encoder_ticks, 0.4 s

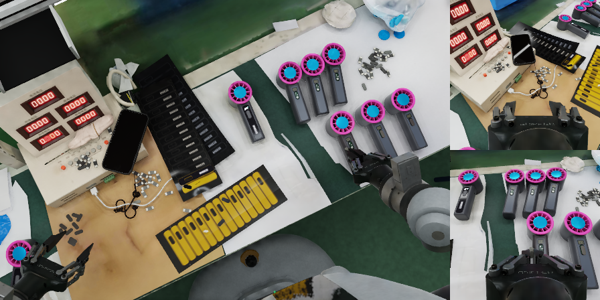R joints -50 6 -54 136 76 8 51, 283 -279 62, 63 1 -77, 0 -100 -1, 7. L joints 57 25 37 -120 -67 -12 15, 307 342 145, 48 -47 -74, -71 -71 0, 61. Camera 173 73 1010, 22 -9 -97, -37 -93 0
1480,2116,1433,3590,2908,2141,2634,7,2700,2334,2463,680,1290,1909,2221,61

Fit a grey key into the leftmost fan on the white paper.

1488,2107,1441,3551,2926,2142,2590,4,2700,2334,2463,680,1290,1909,2221,61
